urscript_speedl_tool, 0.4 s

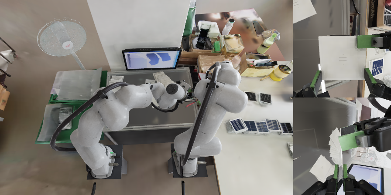R 322 1064 608, -88 47 -4, -47 -88 -1, 12. L 288 1082 543, 44 87 23, 88 -46 5, 90. Camera 1246, -1 89 46, 100 1 0

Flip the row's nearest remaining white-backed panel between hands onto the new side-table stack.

speedl(in_tool([0.001, 0.001, 0.000, -0.01, 0.00, 0.00]), a=5) # right
rq_move(255) # right
speedl(in_tool([0.000, -0.001, 0.000, 0.00, 0.00, 0.00]), a=5) # left
rq_move(31) # left
